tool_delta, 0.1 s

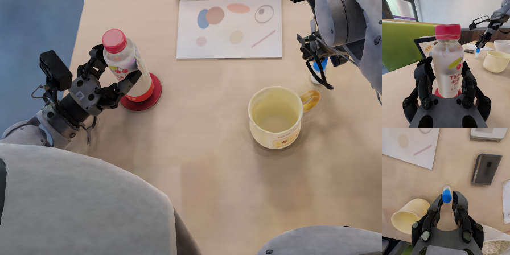R 126 784 487, -8 94 33, 97 0 24, 23. L -234 751 483, 76 -21 61, 63 0 -78, 65. Camera 867, -13 90 41, 99 14 0

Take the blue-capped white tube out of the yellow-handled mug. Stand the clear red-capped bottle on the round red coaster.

R500500501500500501521 L498500500501500501538
